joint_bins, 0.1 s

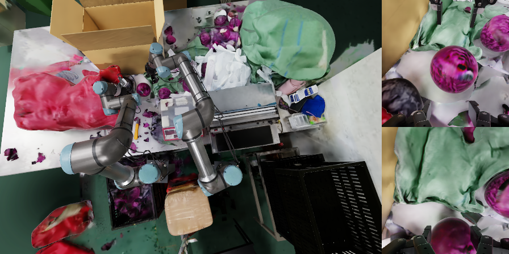R joints 115 -32 37 -96 -68 -102, 675 321 122, -14 34 -93, -80 -59 -9, 62. L joints 104 -73 112 -145 -106 -121, 569 454 123, 34 -20 -92, -72 -69 -11, 60. Camera 72 -4 1198, 22 1 -98, 2 -100 -1

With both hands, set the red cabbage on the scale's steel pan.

128 128 130 125 128 128 116 128 130 129 125 128 128 115
